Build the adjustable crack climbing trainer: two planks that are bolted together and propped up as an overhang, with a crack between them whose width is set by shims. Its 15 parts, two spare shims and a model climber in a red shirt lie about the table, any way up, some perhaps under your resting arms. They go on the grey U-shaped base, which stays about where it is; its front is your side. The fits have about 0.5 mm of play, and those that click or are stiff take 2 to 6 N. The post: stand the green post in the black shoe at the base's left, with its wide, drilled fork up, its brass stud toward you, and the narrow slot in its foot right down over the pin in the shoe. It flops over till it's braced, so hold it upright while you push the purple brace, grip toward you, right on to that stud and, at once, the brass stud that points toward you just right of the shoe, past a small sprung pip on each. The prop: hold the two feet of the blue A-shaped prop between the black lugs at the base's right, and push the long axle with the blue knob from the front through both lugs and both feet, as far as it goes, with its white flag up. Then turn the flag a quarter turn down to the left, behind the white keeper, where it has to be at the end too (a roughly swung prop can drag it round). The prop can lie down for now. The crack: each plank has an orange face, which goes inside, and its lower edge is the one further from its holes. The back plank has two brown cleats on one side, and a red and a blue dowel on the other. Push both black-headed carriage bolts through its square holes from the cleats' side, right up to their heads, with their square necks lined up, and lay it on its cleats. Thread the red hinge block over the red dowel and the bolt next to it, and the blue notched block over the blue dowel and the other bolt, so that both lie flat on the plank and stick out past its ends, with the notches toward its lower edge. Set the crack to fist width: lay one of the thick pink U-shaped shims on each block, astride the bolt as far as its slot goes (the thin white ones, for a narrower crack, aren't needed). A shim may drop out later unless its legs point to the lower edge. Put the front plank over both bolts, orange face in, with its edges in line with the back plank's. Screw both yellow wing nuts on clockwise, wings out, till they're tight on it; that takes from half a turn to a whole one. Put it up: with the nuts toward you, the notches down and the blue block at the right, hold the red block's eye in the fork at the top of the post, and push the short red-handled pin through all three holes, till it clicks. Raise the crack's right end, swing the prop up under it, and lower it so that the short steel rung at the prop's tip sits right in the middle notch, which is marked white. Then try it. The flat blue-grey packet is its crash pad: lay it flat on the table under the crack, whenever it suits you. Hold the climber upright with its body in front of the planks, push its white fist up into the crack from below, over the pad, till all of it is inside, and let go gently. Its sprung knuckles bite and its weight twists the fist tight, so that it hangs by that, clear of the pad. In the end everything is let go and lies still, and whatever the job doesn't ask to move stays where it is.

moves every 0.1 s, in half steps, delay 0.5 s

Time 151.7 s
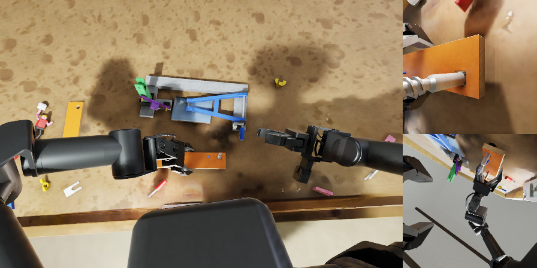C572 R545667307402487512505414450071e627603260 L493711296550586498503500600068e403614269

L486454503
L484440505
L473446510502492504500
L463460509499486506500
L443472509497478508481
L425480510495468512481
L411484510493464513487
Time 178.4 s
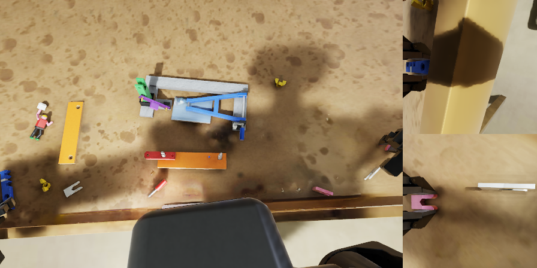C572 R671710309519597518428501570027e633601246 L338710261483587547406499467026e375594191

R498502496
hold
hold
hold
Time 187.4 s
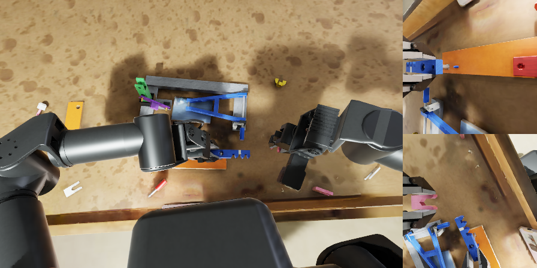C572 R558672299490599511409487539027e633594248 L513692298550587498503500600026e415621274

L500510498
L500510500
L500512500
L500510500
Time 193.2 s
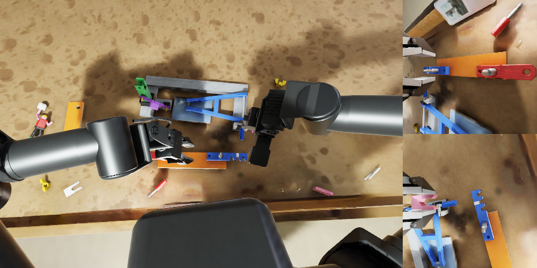C572 R541682317494598517404490525027e613586278 L492683296550587498503500600038e396612264

R466528481503490494490
R468526475502490496490
R471526469502490496490
R473526466501490494490
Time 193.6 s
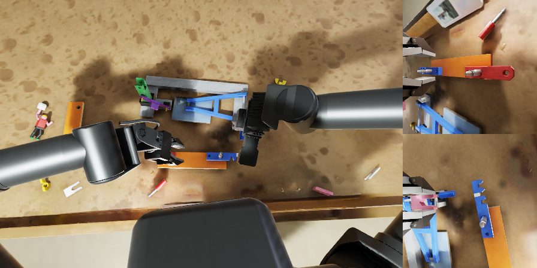C572 R535686319496598520402492519027e606587284 L485684296550587498503500600038e391611259

R475526462501492494490
R477524464502492496490
R477524460500492496490
R479522460501492494490
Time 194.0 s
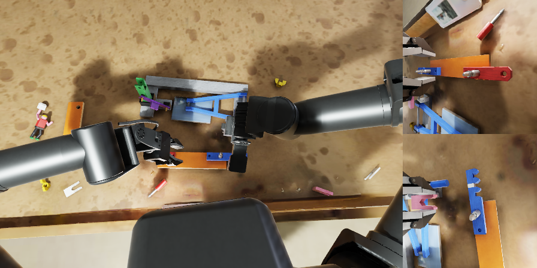C572 R528691317497597523401494512027e599589289 L485685296550587498503500600038e391611258

R483520466500492496490
R486518471500494496490
R493510483
R497504488
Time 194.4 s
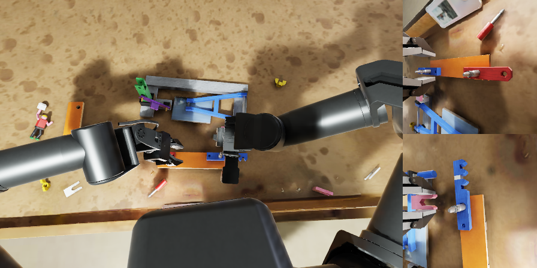C572 R522696310499597526400498506027e592592293 L485685295550587498503500600038e391611258

R502502496
R502502496
R502502496
R502502496
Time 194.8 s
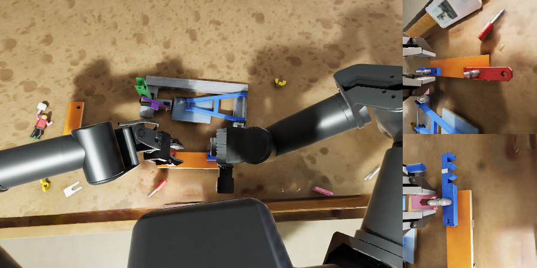C572 R518699305500596527400500502027e588594294 L485685295550587498503500600038e391611258

R502502496
hold
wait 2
R501502492
R501504486498500502490
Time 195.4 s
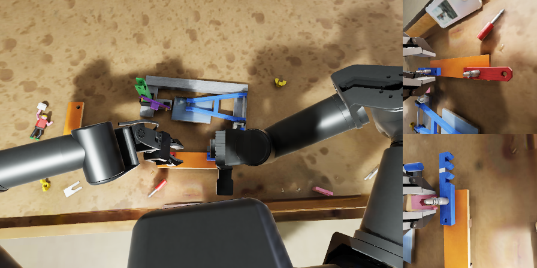C572 R519699305501596526400500502027e587595295 L485685295550587498503500600038e391611258

R502504480
R502502480
R500502480
R500502480
R500502482
R500502482
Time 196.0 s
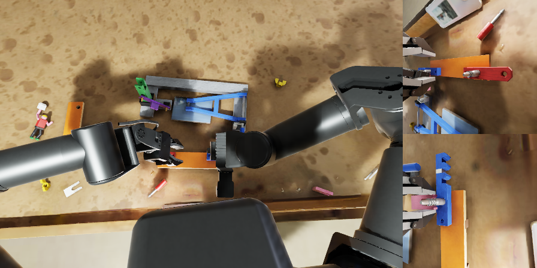C572 R519699302500597526400500502027e587595295 L485685295550587498503500600038e391611258

R499502486
R499502488
R499502490
R499502492
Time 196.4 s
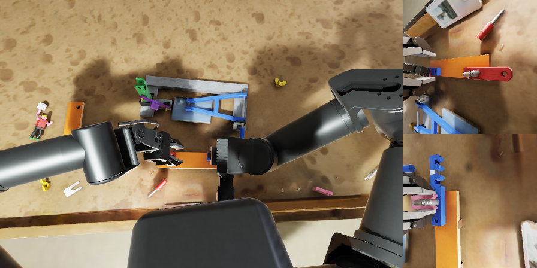C572 R519700299500597526400499502027e588596295 L485685295550587498503500600038e391611258

R499500492
R499500492
R499500492
R500500496
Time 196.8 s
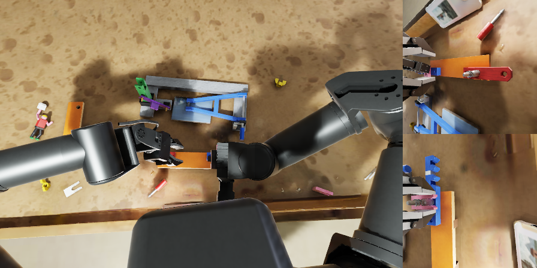C572 R519700297500597526400499502027e587597295 L485685295550587498503500600038e391611258

hold
hold
hold
R500500500500500500514
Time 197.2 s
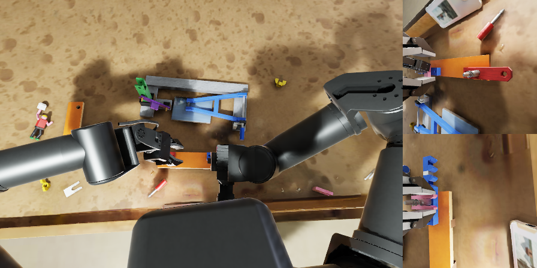C572 R519700295500597526400499502027e587597295 L485685295550587498503500600038e391611258

R500500500500500500510
R500500500500500500507
hold
hold
hold
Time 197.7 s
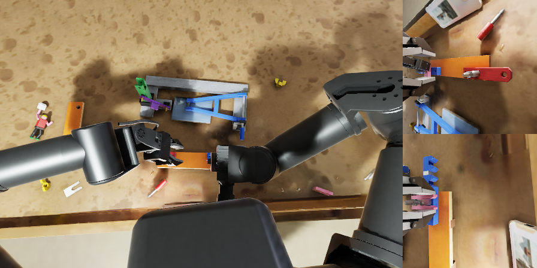C572 R519700295500597525400499502028e587597295 L485685295550587498503500600038e391611258

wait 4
R498488498
R498474496
R500450496
R501436494
R511430489500494498500
R526430482498488496500
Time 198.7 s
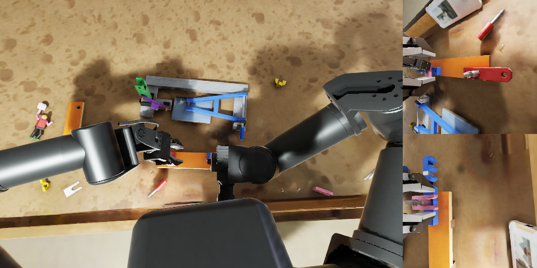C572 R519700294500597525400500502036e587597295 L485685295550587498503500600038e391611258

R544444484497484494500
R554462485495480492500
R576480481493472487500
R592488478489466485500
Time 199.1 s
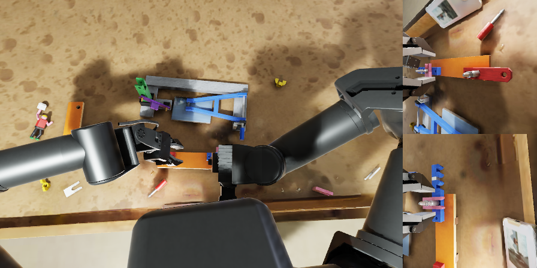C572 R520689291501597524400501500036e592590292 L485685295550587498503500600038e391611258

R604498477487464485500
R608504481487462485500
R616514480485460485500
R618520480483458486500
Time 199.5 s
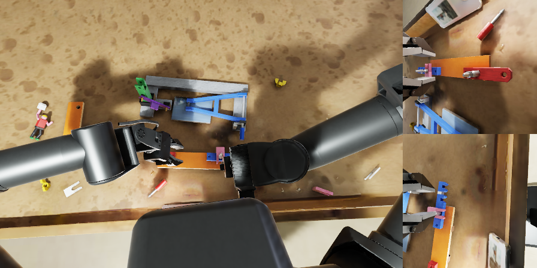C572 R529681287503598520401506486036e600583287 L485685295550587498503500600038e391611258

R626528477479456486500
R630532477479454486500
R624532479479456488500
R617532476479458490500
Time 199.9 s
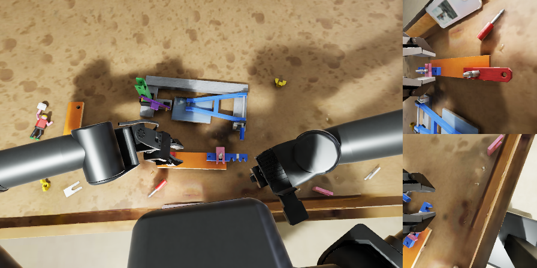C572 R551682280510599512412514455036e612577276 L485685295550587498503500600038e391611258

R600526479481464492500
R584522479482472494500
R562516485488478497500
R546512484490482499500
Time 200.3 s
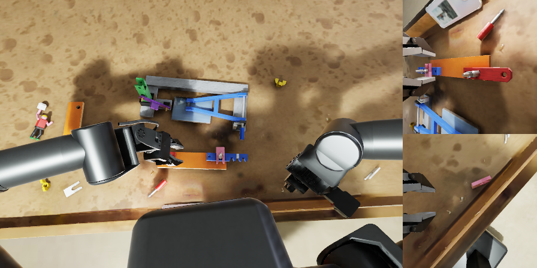C572 R577688275517599502435512425036e620577267 L485685295550587498503500600038e391611258

R527508490494490499500
R514506495496496500500
R506504499e493486509
Re493486509
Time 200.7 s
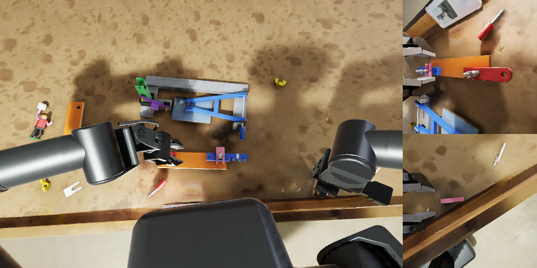C572 R599694271523597493459503409036e627581259 L485685295550587498503500600038e391611258

R504498502
hold
hold
hold
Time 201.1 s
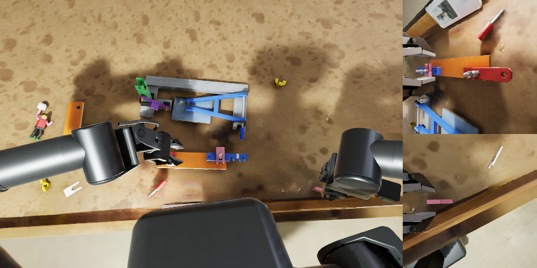C572 R602695269523597491464500407036e629582256 L485685295550587498503500600038e391611258

R502516504
R502530504
R502540500
R502544498498500498500
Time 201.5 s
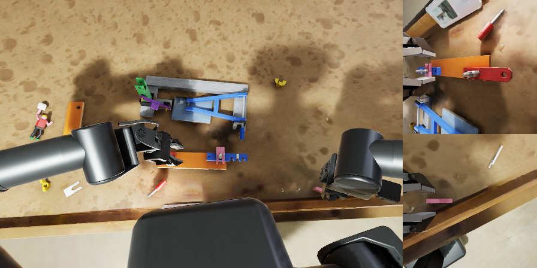C572 R603695269524597491465500407036e628581257 L485685295550587498503500600038e391611258

R504540496
R505534494
R504526496
R504524496
R502514498
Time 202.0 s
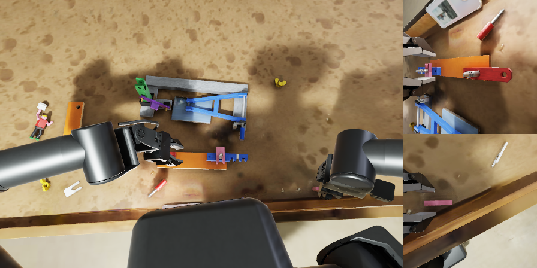C572 R603701270524597491464501407036e627584260 L485685295550587498503500600038e391611258

R500504498
R500500502502500500463
R500500502502500500463
R500500500500502500476e495498506
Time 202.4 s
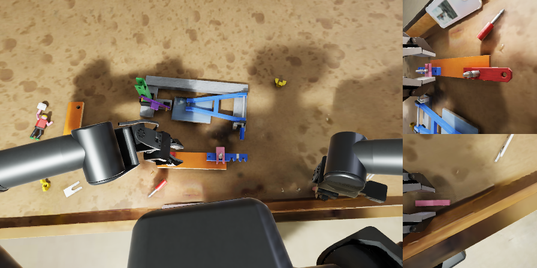C572 R604708270524597491464500407036e625587264 L485685295550587498503500600038e391611258

R498502498500502500490
R498502498500500500490
R498502498500500500490
hold
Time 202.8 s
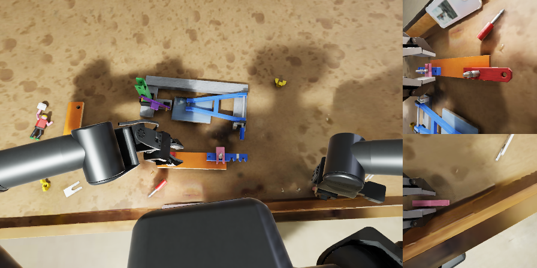C572 R604708270525596491465501406010e624587265 L485685295550587498503500600038e391611258

hold
hold
hold
hold
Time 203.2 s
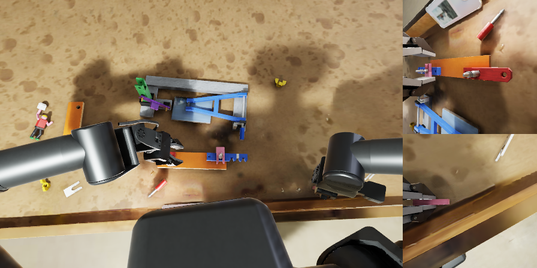C572 R604708270525596491464501407010e624587265 L485685295550587498503500600038e391611258

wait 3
R498488498 L496488502
R498472498 L490476503502500498500
R482468504499504506490 L477450508505502494540
R467472511501510510490 L469432509505502490540
R442472523505516516490 L464424517509500487531
R417470531504520522490 L463424515509502487513
R392464543506526529490 L465438513509502487500
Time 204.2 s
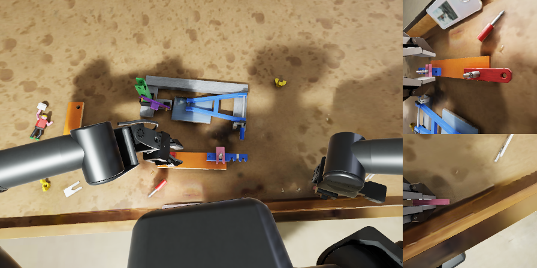C572 R604707270525596491464501407010e624586265 L484684295550586498503500600038e390610257

R381458548503532530490 L473450514509500489500
R377456552501534532490 L477458512507500487500
R375456551501532532490 L483458513510502483500
R375456549497532532490 L494474518512502481500
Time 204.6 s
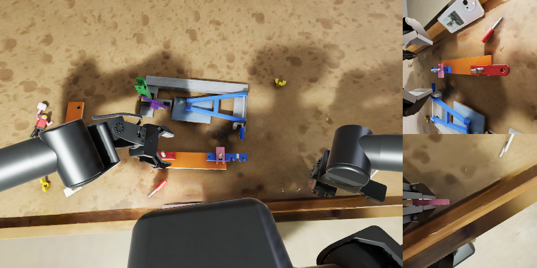C572 R592700272513599489454496411010e625583262 L478669296558582500506496600081e383605248

R375456547495532532490 L511488517512502479500
R376458545493532532490 L531504517510502481500
R376458543489530533490 L543514516508502483500
R376458543487530533490 L540516507505502488500
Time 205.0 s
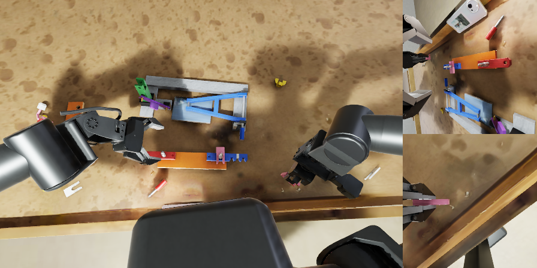C572 R566691281486598489436483425010e623581265 L474659299566575504507489599082e378603240

R376458543485530533490 L526514504503500494500
R374458541483528533490 L514506503
R374460541483526533490 L506502501
R384464536483522529490
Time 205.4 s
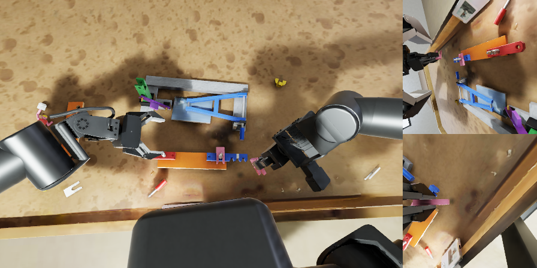C572 R542683289463592489427464442010e618579271 L478658302575565508506480598082e378604237

R399468531484520527490
R418472525486516523490
R432480520486512517490
R453486514491506511490
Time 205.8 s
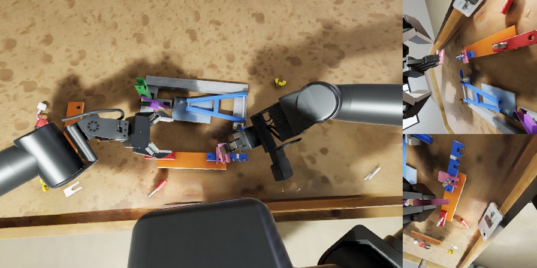C572 R512672299437577491429438467010e610580280 L482660303578562509506478597082e379607240

R469490509495504508490
R486494505
R494498501
hold
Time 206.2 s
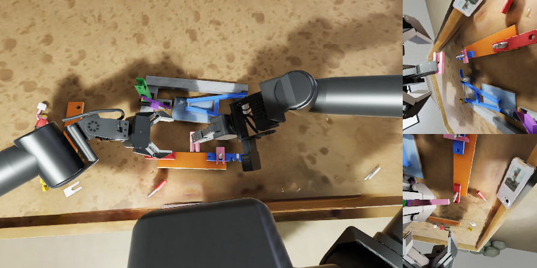C572 R496666304425566492437425481010e603583285 L482660303578562509506478597082e379607240

hold
L508508501
L516516499
L524522498
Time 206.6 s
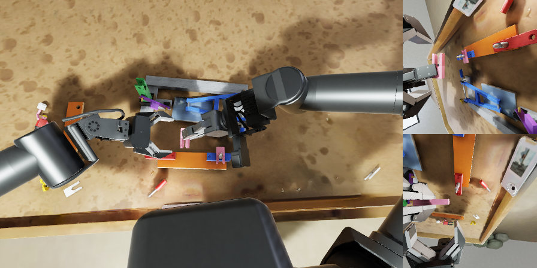C572 R491665306422562492440422485010e600584288 L482660303578562509506478597082e379607240

L528526498
L528524500
L526522500
L522518502
L518516502
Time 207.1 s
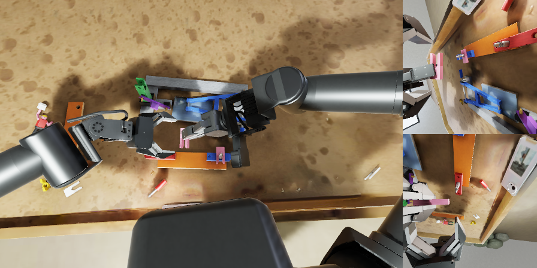C572 R491665306422562492440422485010e600584288 L485661303578562510505478597082e380608242

L510508501
L502504500
L500500500500502500461
L500500500502502500461
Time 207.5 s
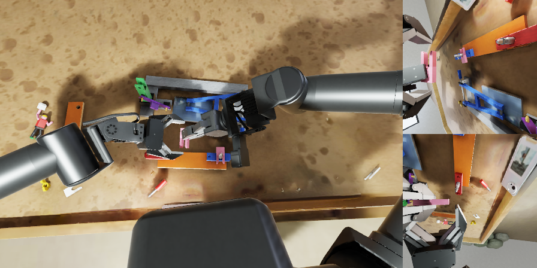C572 R491665306422562492440422485010e600584288 L490666304578562510505478597082e382610246

L500500500502500500472
L500500500500500500486
L500500498500500500486
L500500498500500500486
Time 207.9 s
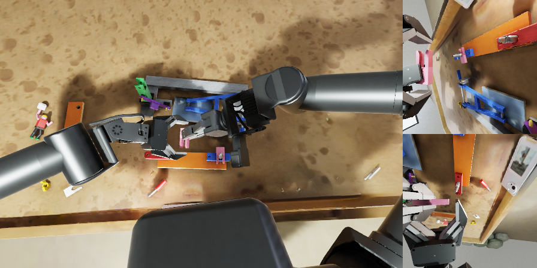C572 R491665306422562492440422485010e600584288 L492668304578562509506478597071e384611248

hold
hold
hold
hold
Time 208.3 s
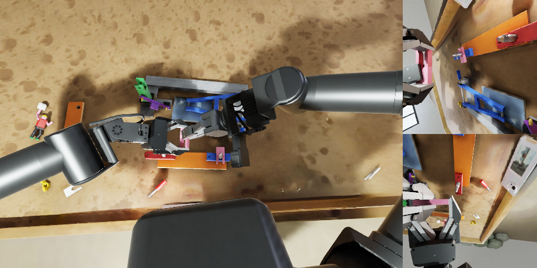C572 R491665306422562492440422485010e600584288 L492668304578562510506477597058e384611248

R500500500500500500516
R500500500500500500516
R500500500500500500513
hold
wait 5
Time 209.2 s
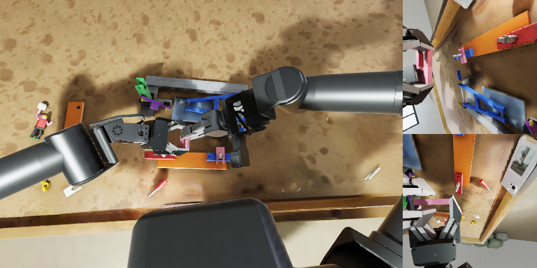C572 R491665306422562492440421486024e600584288 L492668304578562509506477597058e384611248

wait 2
R509496493
R515492487
R524488480
R528486476
R535482471 L494506499498500504490
R539480465 L488512499495500510490
R530482473 L476526498492498521490
R522488482 L468538497491496529490
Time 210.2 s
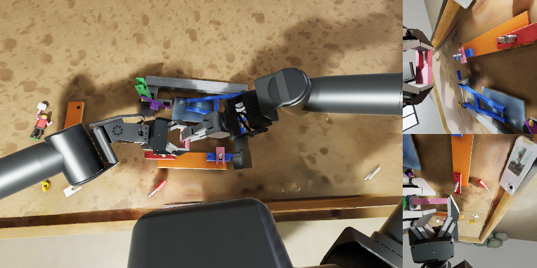C572 R493663303422561492440421485024e603584285 L492668304578562509506477597058e384611248

R511494491 L457548492489496539490
R505500494 L447558491486496547490
L450554494488496547490
L456552494488496543490
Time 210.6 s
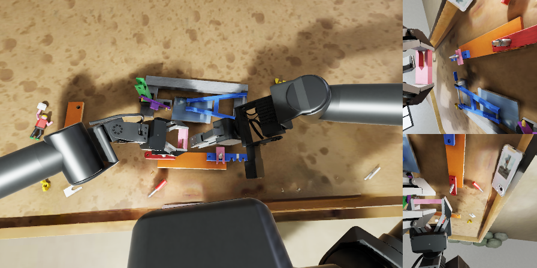C572 R499659298421561492440421486024e610583280 L488671304572568508506482598058e384610249

L464542497491496535490
L470534497493496530490
L480522498496498520490
L490514497497500512490
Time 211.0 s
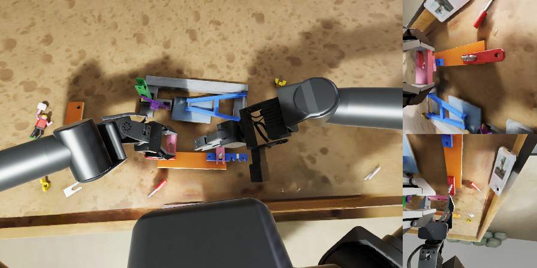C572 R500659296421561492440421485024e612583278 L477683302547588503506494600058e388608256

L494508499499500506490
hold
hold
hold
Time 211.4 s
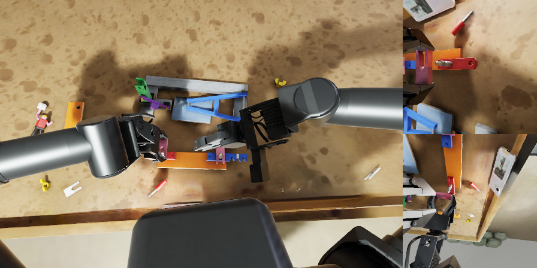C572 R500659296422561492440421486024e612583278 L471690301528596499503500600058e394607262

L500508502
L500514502
L500518500
L502518498
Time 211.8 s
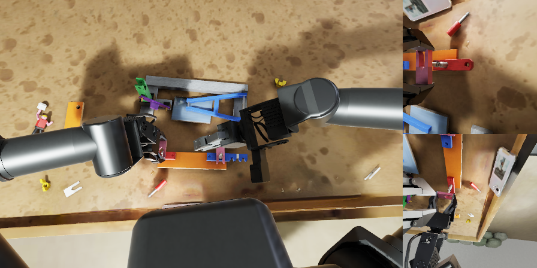C572 R501659296422562492440421486024e612583278 L470691301525597498503501600058e395607264

L502520498
L502520498
L502520498
L502518498
L499524494
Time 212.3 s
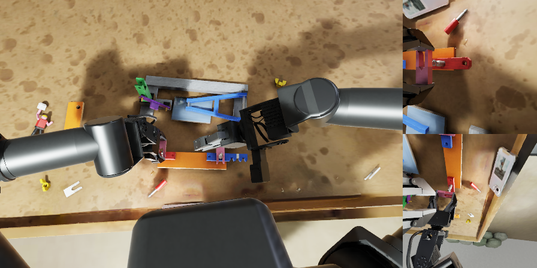C572 R501659296422562492440421486024e612583278 L469694301524597499503501600058e395608264

L500500500500500500490
L500500500
hold
hold
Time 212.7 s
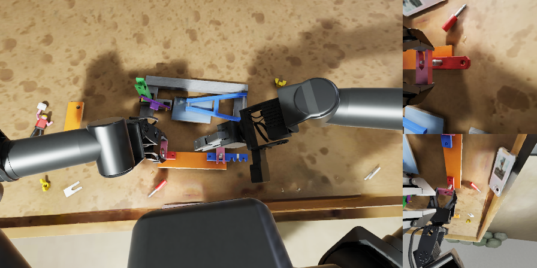C572 R501659296422562492440421486024e612583278 L470696303525597500504499600058e396609264

hold
hold
L500504500
L500508500
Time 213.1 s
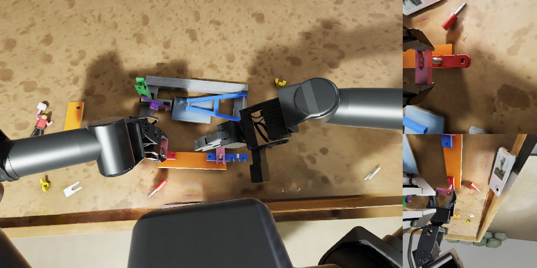C572 R501659296422562492440421486024e612583278 L470696303525597500504500600058e396609264

L502510500
L502510498
L502510498
L500510498
L500512500
L500512500
L502510498
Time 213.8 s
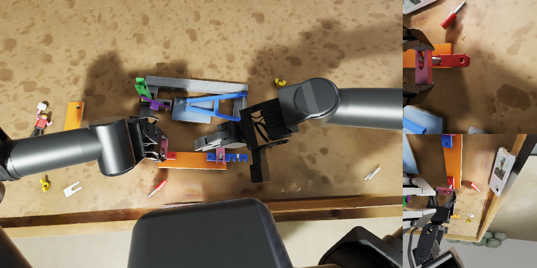C572 R501659296422562492440421486024e612583278 L470697303525597499504500600058e396610265

L502510498
L500512500
L500510500
L500510498
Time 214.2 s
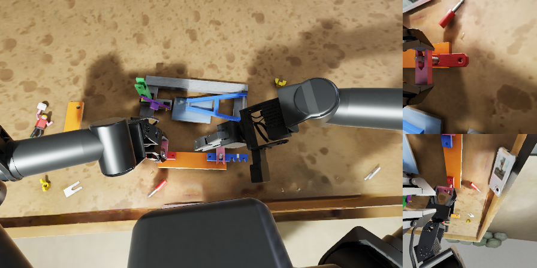C572 R501659296422562492440421486024e612583278 L470699303525597499504500600058e397611265

L502512498
L502512498
L502510498
L500510498
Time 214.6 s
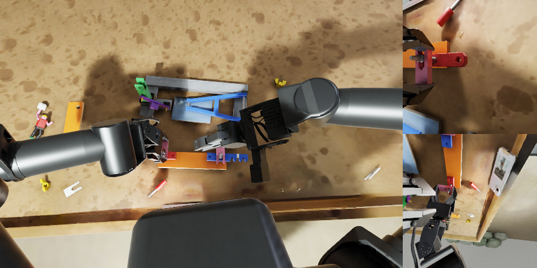C572 R501659296422562492440421486024e612583278 L470701303525597499504500600058e397612265

L500508498
L500504496
L500502496
L501502494
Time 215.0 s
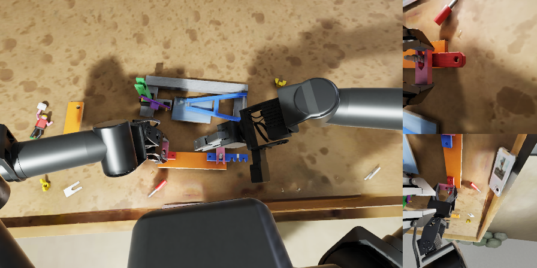C572 R501659296422562492440421486024e612583278 L470703303525597499504500600058e397613265

L501502492
L501502492
L499502492
L499500492
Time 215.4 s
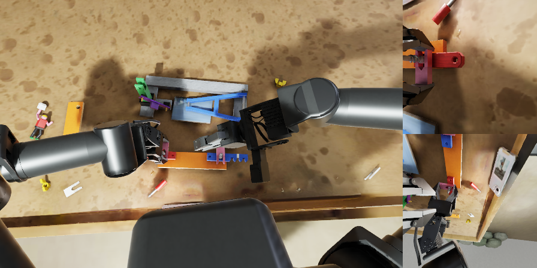C572 R501659296422562492440421486024e612583278 L470704303525597499504500600058e397613265

L499500492
L499502492
L499502492
L501502494
